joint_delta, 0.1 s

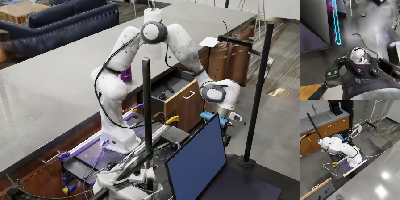R joints -108 35 -45 -120 1 132 -51, 182 -501 3, -44 -1 -90, 17 98 -9, 67. Camera -980 -1005 1029, 68 52 -52, 61 -79 0

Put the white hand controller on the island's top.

R489492511486510525479501
